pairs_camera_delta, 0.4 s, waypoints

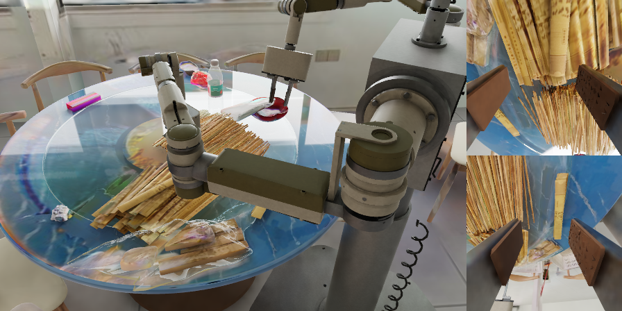R 152 -184 1332, -17 94 31, 88 28 -37, 44. L -152 -10 1230, 1 79 61, -68 -44 59, 66. Camera 938, 0 -80 -60

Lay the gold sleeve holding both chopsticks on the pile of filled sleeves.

done
